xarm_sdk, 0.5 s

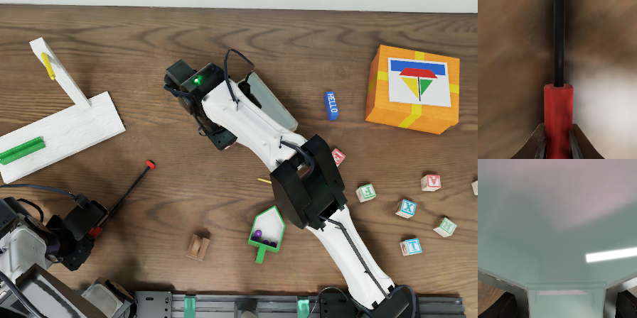R 381 50 46, 10 -16 -98, -80 -60 2, 49. L 140 344 16, 20 -15 -97, -58 -82 1, 16. Camera 27 30 892, 33 -1 -95, 1 -100 2
right.set_servo_cartesian([380.9, 50.3, 45.9, 178.8, -10.6, -52.6])
right.set_gripper_position(427)
left.set_servo_cartesian([140.1, 344.3, 15.6, 179.3, -14.6, -35.0])
left.set_gripper_position(143)

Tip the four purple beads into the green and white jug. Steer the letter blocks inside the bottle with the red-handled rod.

right.set_servo_cartesian([379.2, 46.1, 28.4, 178.3, -9.4, -54.2])
right.set_gripper_position(50)
left.set_servo_cartesian([140.1, 344.3, 15.6, 179.3, -14.6, -35.1])
left.set_gripper_position(0)
